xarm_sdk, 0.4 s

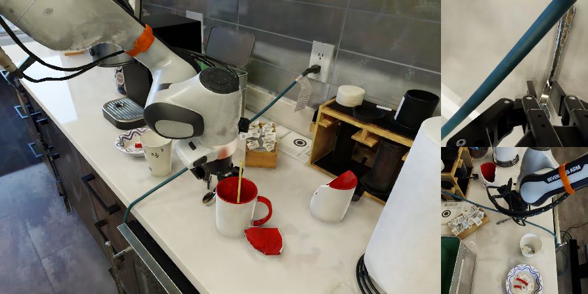R 614 -108 21, 18 25 -95, 62 -78 -9, 24. Camera 246 -576 533, 53 64 -55, 78 -63 1
arm.set_servo_cartesian([614.3, -107.7, 20.7, -174.3, -17.1, 36.7])
arm.set_gripper_position(231)

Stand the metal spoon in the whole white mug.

arm.set_servo_cartesian([622.9, -108.3, 18.8, -175.3, -18.0, 38.1])
arm.set_gripper_position(0)
